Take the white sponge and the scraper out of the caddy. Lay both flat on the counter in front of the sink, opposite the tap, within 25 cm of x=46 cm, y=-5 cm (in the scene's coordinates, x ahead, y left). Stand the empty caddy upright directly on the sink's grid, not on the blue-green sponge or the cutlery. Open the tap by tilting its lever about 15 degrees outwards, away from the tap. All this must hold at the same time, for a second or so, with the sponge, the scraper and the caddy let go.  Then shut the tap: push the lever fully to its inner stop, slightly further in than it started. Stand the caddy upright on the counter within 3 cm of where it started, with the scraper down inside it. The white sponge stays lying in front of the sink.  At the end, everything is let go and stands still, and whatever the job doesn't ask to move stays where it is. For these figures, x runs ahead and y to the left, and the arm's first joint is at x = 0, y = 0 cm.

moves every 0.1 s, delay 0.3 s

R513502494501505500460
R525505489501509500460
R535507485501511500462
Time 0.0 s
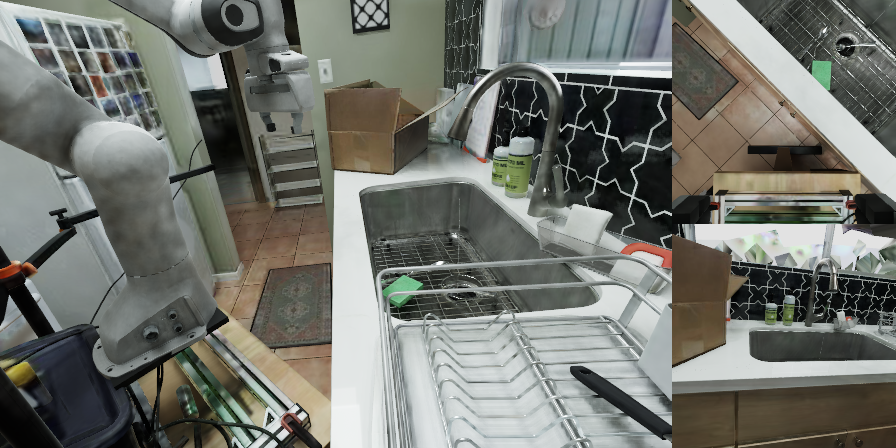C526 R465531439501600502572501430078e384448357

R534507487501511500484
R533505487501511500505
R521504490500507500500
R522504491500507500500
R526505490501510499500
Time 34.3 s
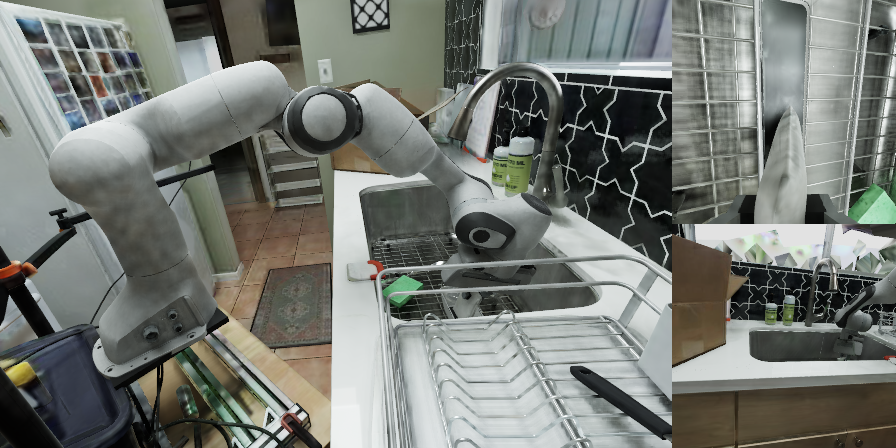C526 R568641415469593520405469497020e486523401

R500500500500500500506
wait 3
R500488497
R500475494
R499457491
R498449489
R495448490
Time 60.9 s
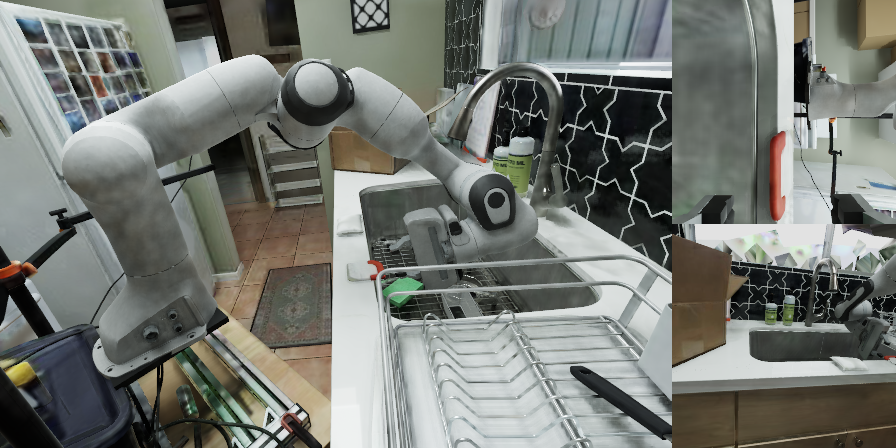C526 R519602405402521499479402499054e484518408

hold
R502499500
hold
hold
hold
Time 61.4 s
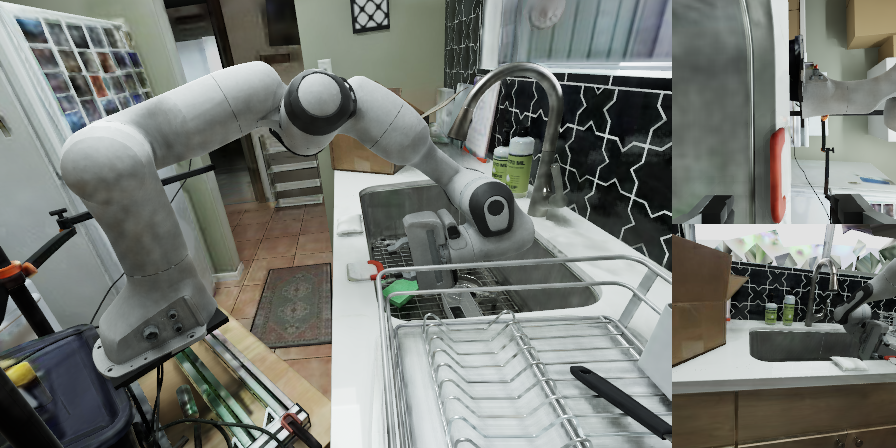C526 R518603406402517500483402500054e484520407

R495501499
R491501499
R486500500
R486499500
R487499499
R492500498
R494501498
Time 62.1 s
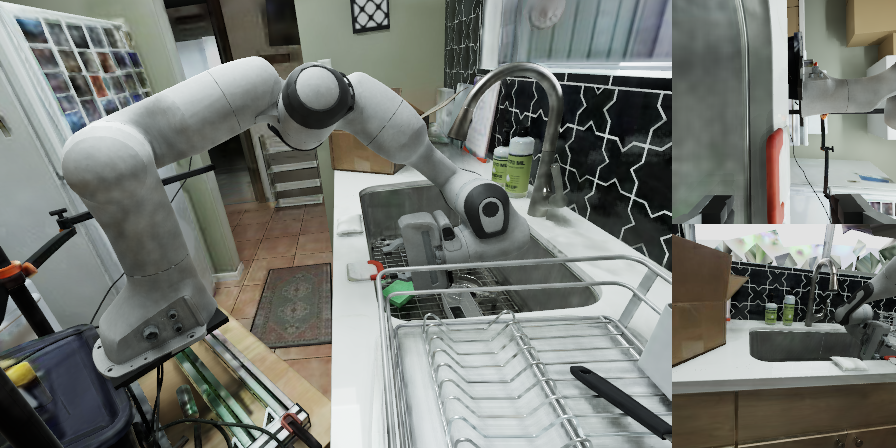C526 R514603406401517501483401500054e484518409

R494500498
R492500498
R491499498
R492499498
R494500498
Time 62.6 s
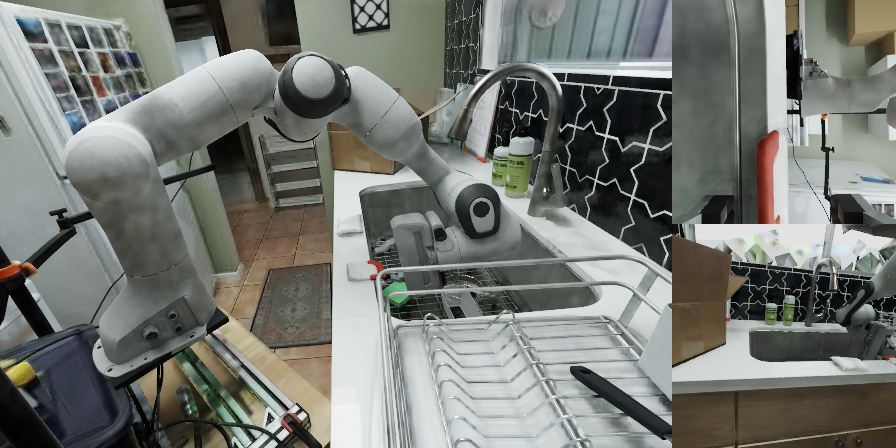C526 R510604406401517501483401500054e482514411

R497500498
hold
hold
hold
R500500499501499500495
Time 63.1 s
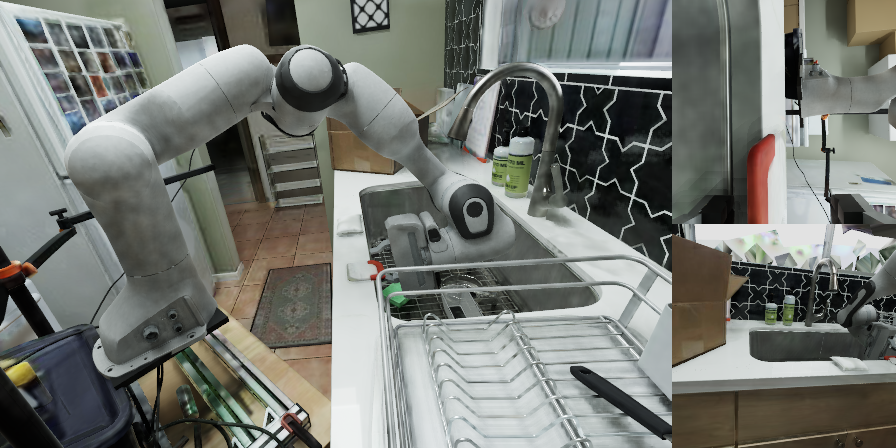C526 R508603406401517501483401500054e482512413

R500500500501499500495
R500500500500499500491
R500500500500500500491
R500500499500500500495
R500500499500500500491
R500500500500500500491
R500500500500500500491
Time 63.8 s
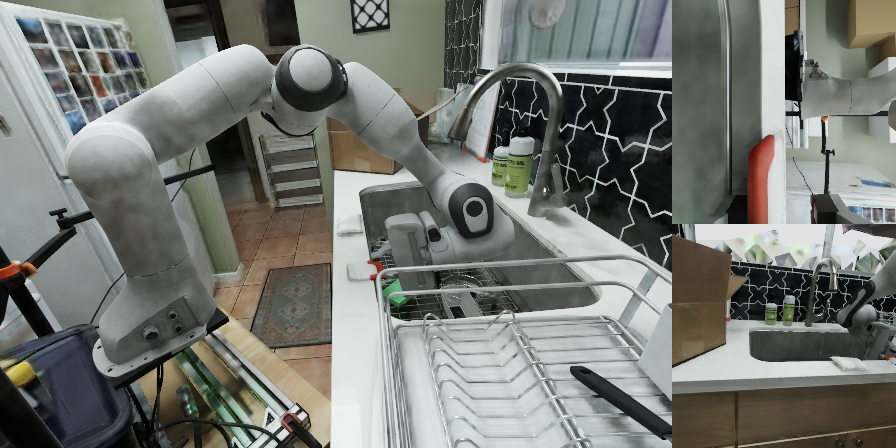C526 R508603405401517500483401499034e481512413

R500500500500500500494
R500500500500500500491
R500500500500500500494
R500500500500500500495
R500500500500500500495
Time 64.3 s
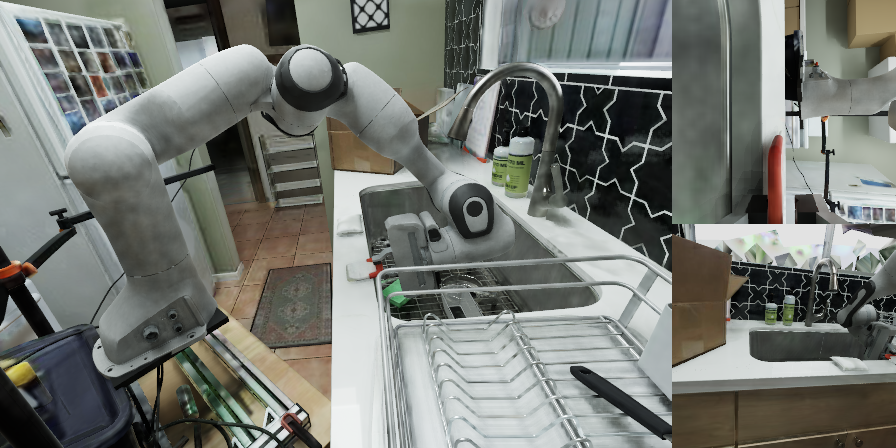C526 R508603405401517500483401499006e481512413

R500500500500500500495
R500500500500500500495
R500500500500500500495
R500500500500500500506
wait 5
R505495500
R509491500
R523487498500500497500
R532488496500500494500
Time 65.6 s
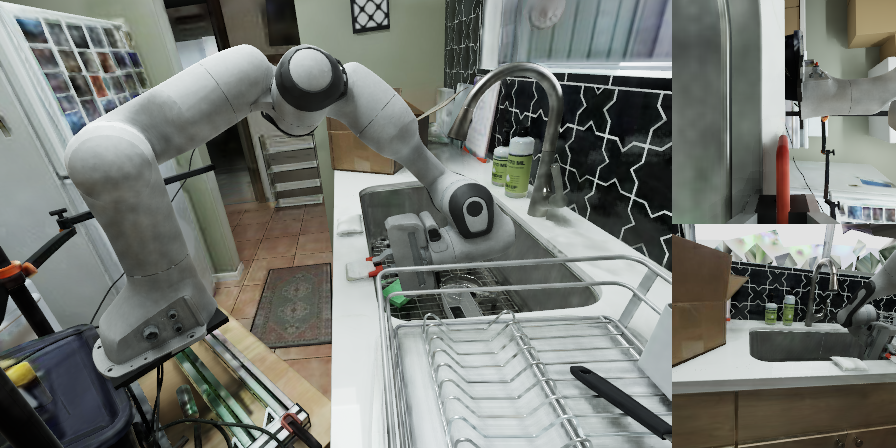C526 R508603405401517500483401499005e482512412

R527492497500500495500
R525499496500500494500
R528505496500500491500
R536504495500500488500
R537502493500501486500
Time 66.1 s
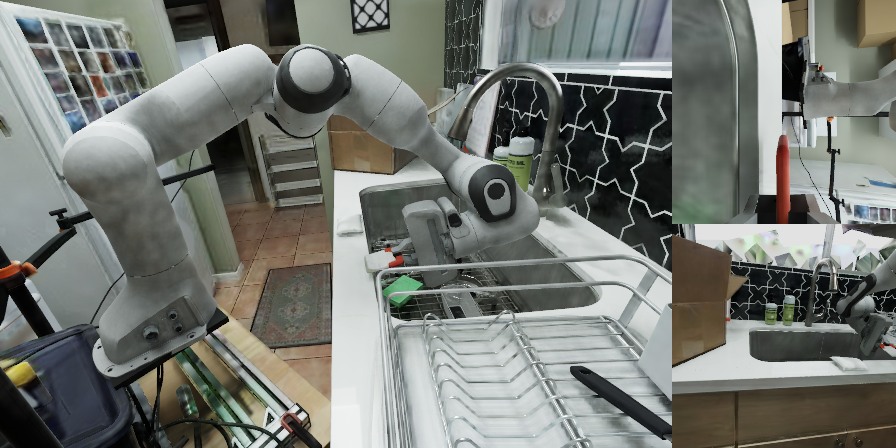C526 R522599404404528500472404499005e484513407

R535507493500500484500
R520507497500500490500
R515507498500500489500
R519509495500500485500
R523510492500500481500
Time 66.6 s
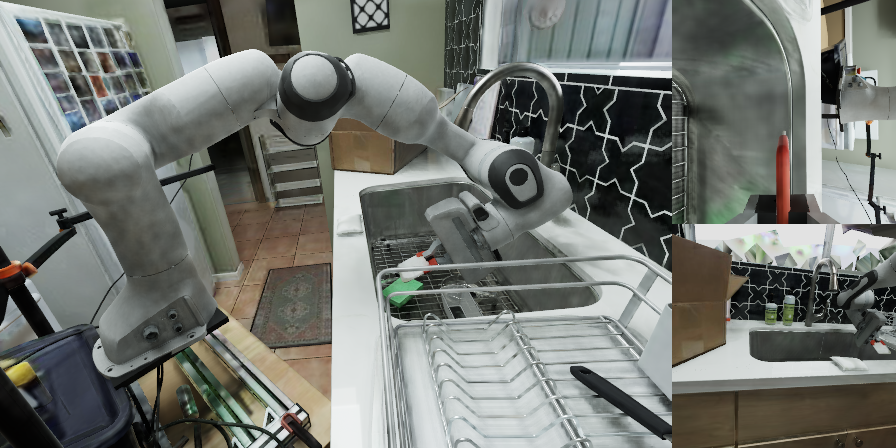C526 R538601401413549500451413499005e485514404

R519509493500500482500
R518513493500500481500
R518512493500499482500
R519510493501499482500
R520511493501500482500
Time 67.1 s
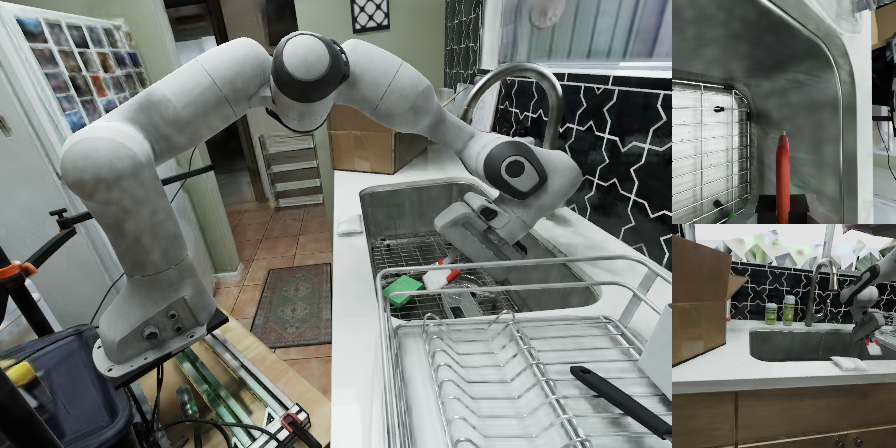C526 R550607397435576499424434499005e483506406

R519513492500501481500
R519513492500500481500
R512516496500499488500
R505517498500500495500
R503517499500500498500
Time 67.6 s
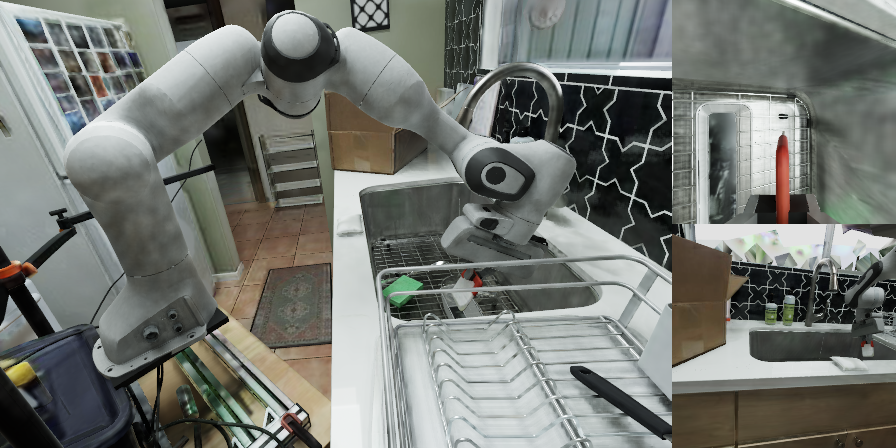C526 R561613393462593500407462499005e481502409

R505514499501500497500
R503510500
R503508500500500498500
R503508500
R503508500
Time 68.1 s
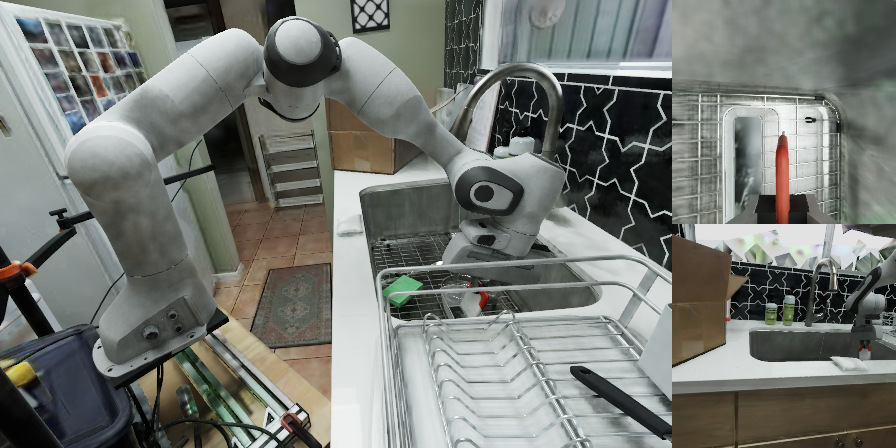C526 R562619392466594500406466498005e481503410

R502508500500500499500
R503507500
R502504500
hold
hold
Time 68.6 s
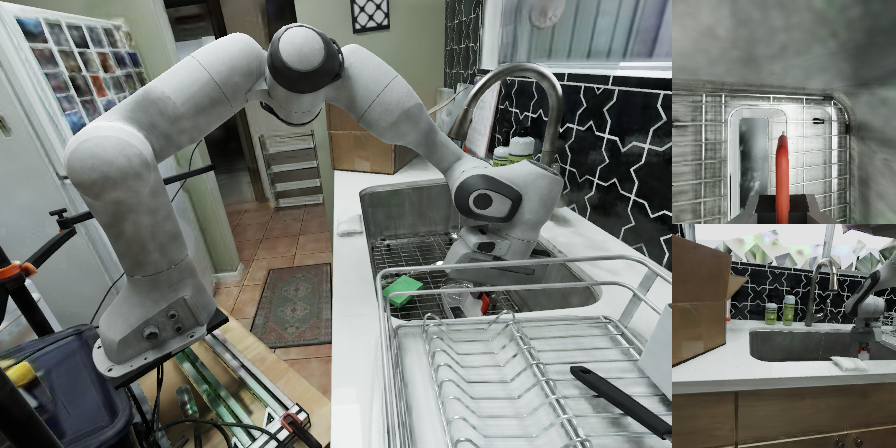C526 R563622392468595499405468498005e482505410

hold
hold
hold
hold
hold
hold
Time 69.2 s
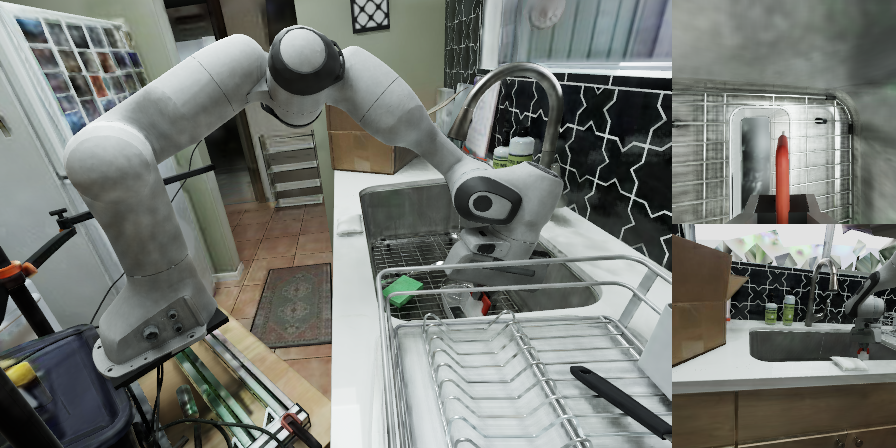C526 R563623392468595499405468498005e482506410

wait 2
R499508499
R499516499500500499500
R500527498
R501530499
R502518500
R502514500
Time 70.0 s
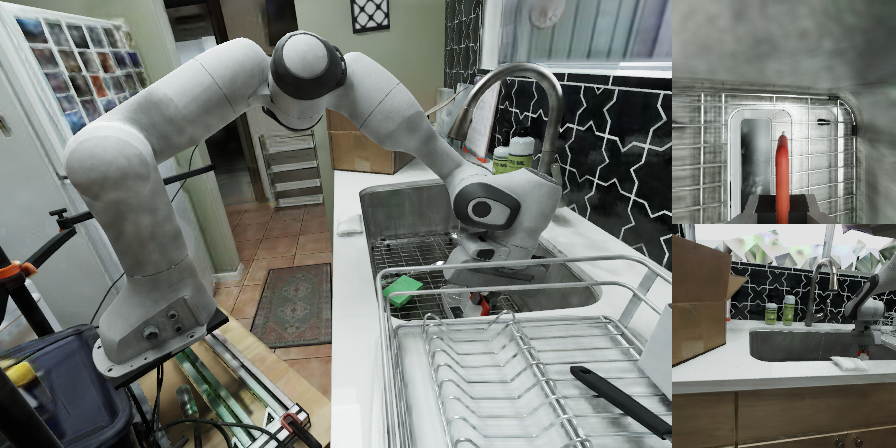C526 R563630391469595499405469498005e483510409

R501512501
R500517501
R501512500
R502507501
R501505501
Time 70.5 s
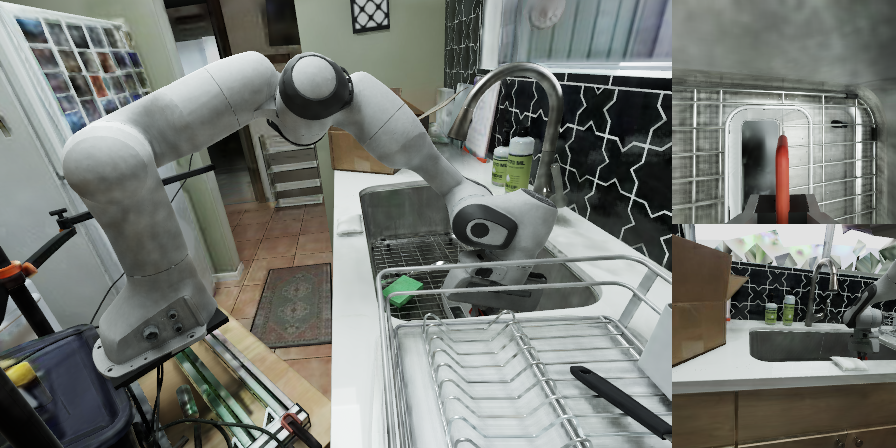C526 R563639391469595499405469498005e484517408

R500509500
R500509500
R502507500
R501507501
R501507501
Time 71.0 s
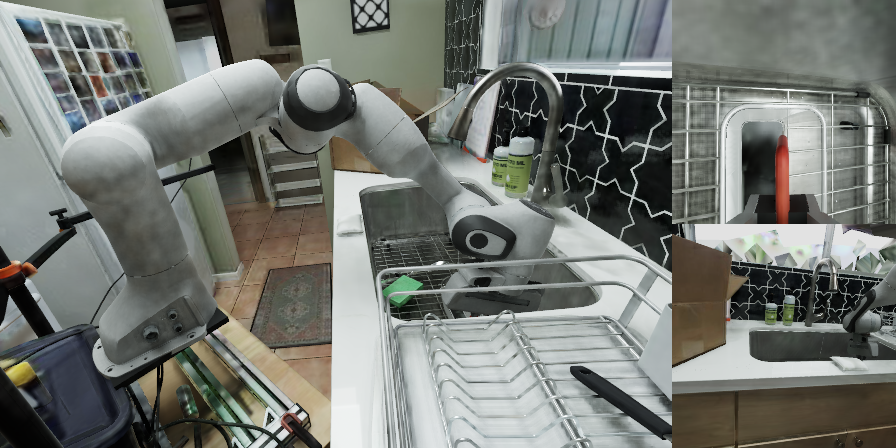C526 R563642391469595499405469498005e484520407

R501504500
hold
hold
hold
hold
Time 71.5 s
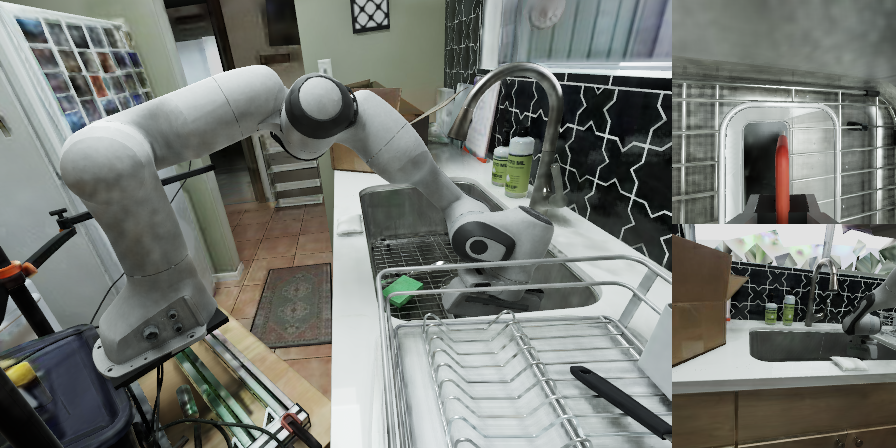C526 R563644391469595499405469498006e485522406

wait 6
R499500500500500500518
R500500500501500500518
R500500500500500500514
hold
hold
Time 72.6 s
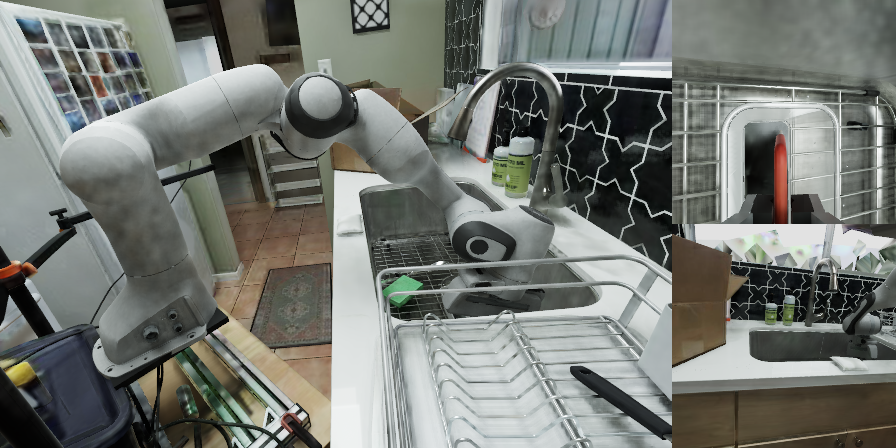C526 R563644391469595500405469498023e485522406

hold
hold
hold
R500494500
R500488500
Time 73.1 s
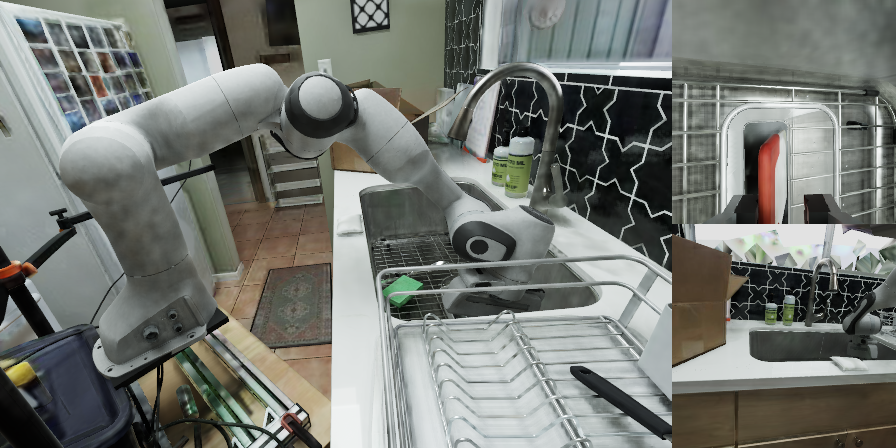C526 R563644391469595500405469498023e485521406

R496484505500500495500
R492484509501500491500
R485493514501500486500
R483500516500500484500
R484504516500500482500
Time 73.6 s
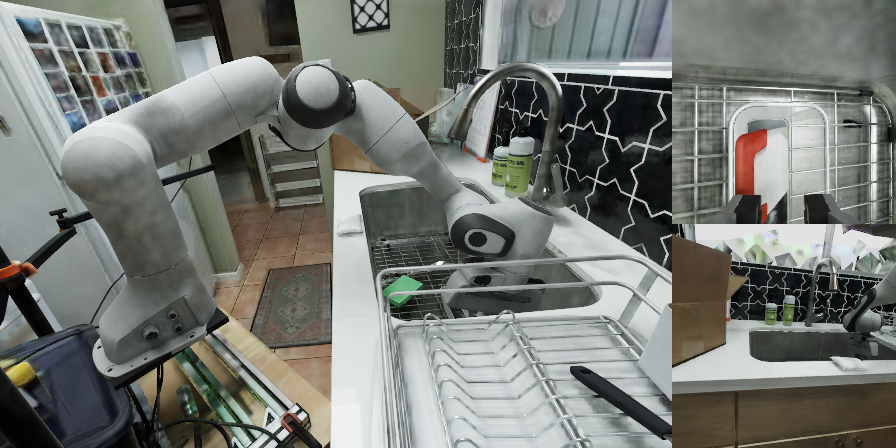C526 R563639393476597500403476498023e483516409

R484503516501500483500
R486501515501501483500
R486501514501501483500
R491501509501500490500
R496508504501500495500
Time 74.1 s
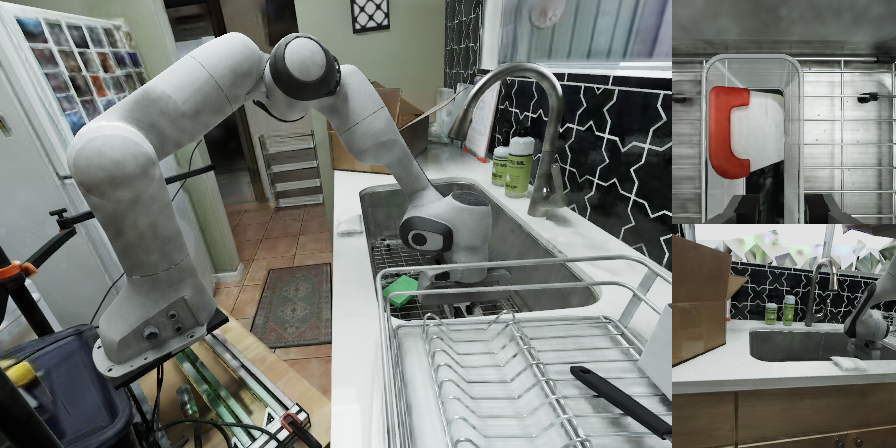C526 R556639402505600500400505499023e478505417

R503511500501500497500
R502514502501500496500
R499511503
R501506502
R503505500
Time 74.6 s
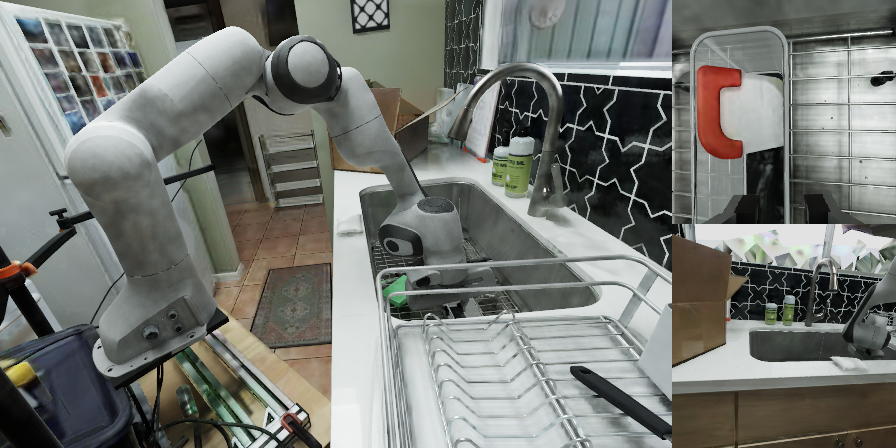C526 R553643404518598500402518499023e479505416

R502508499
R502509500
R502508500
R502506500
R501504500
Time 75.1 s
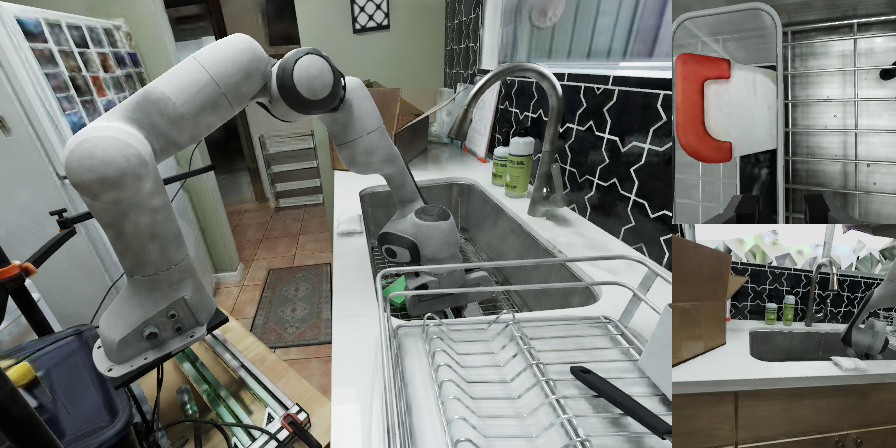C526 R554647405518598500402518499023e480509415

hold
hold
hold
hold
R501500499500500499494
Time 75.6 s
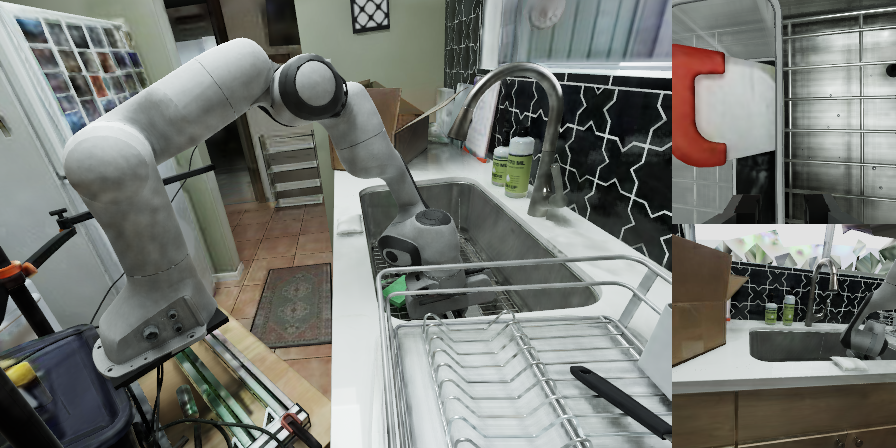C526 R554648405518598501402518499023e480510415

R500500500500500499494
R500500500500500500490
R500500500500500500493
R500500500500500500495
R500500500500500500496
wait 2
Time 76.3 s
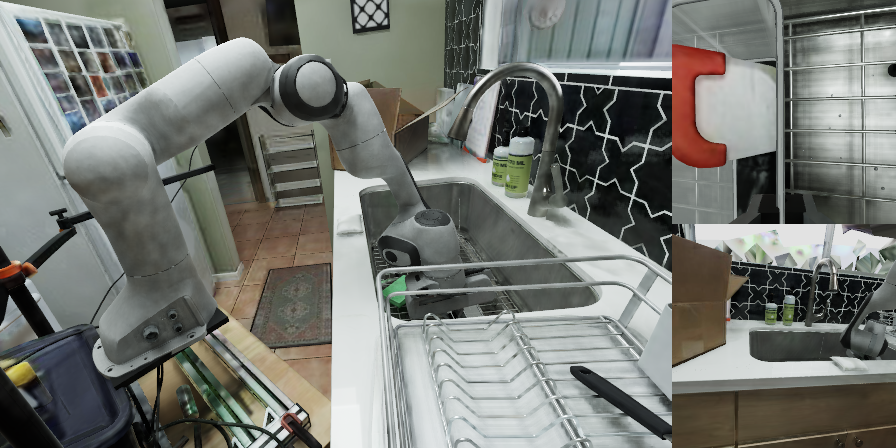C526 R554648405519598501402519499003e481510414

R500500500500500500504
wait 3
R500486500
R500472500
R499451500
R498442500
R500441498499498501500
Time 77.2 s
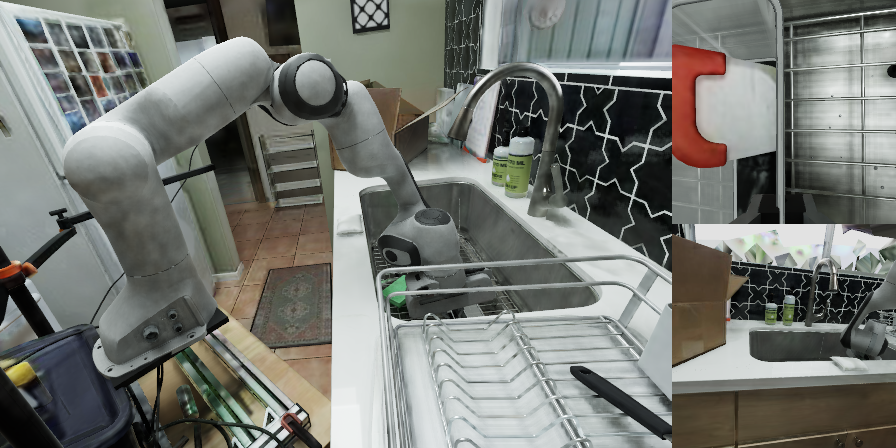C526 R555644405520598501402520499002e479506415

R503443498499497501500
R509446496499496501500
R513446495500494501500
R518447493500493501500
R521448493500492501500
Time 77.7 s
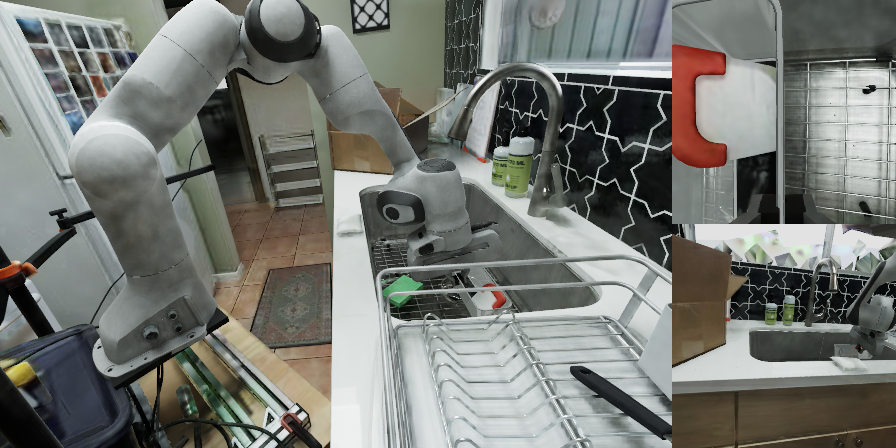C526 R557615405520598501402520495002e471486416

R527453491499491501500
R532458490499490501500
R533473487499492501500
R532485486500493501500
R532492487500493501500
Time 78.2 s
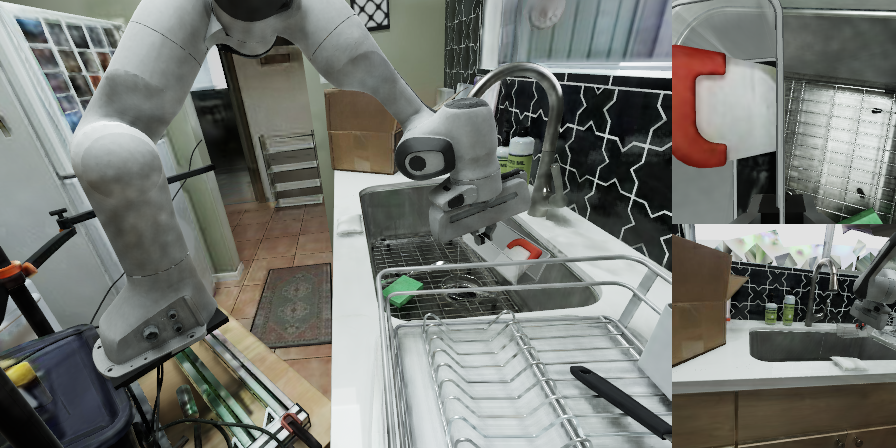C526 R570589401520598504404520479002e466475411

R521496494500496501500
R522497493500497500500
R525500490499496500500
R535502485500494500500
R524501489500496501500
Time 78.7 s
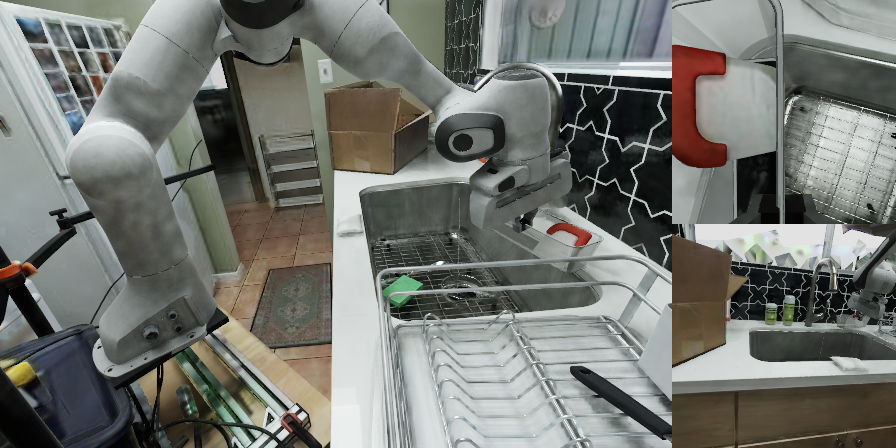C526 R584584396519598506407520470002e472480406

R523500491500496501500
R526501493499495501500
R534502488500495500500
R524502486
R517505493500498501500
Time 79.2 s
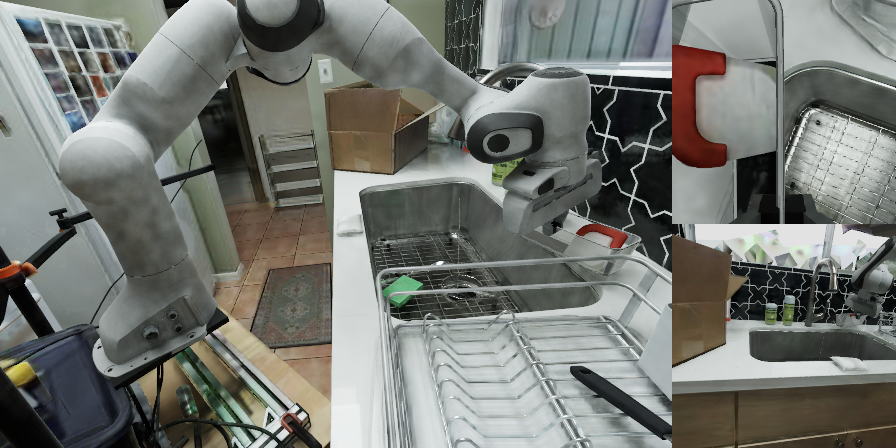C526 R598584391518598507410519461002e479490401

R514508499
R515511497499498500500
R513509493
R507502496
R504502500
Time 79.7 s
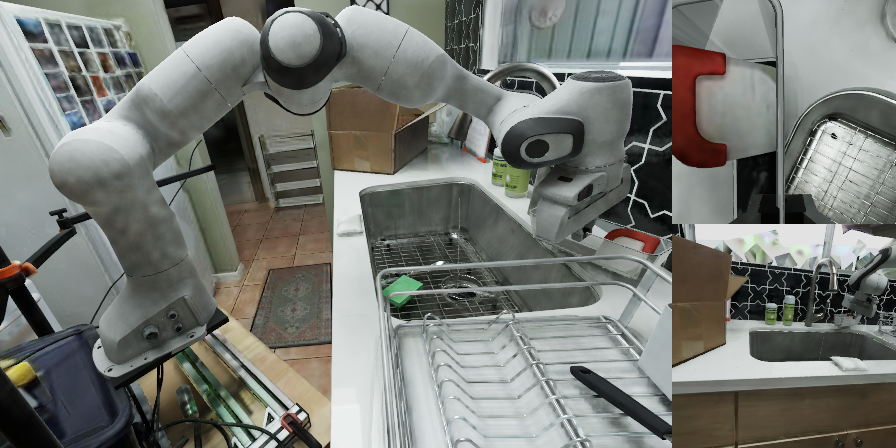C526 R608589386518598508412520457002e485503395

R502505500
R503508499
R504507499
R503505499
R503505499
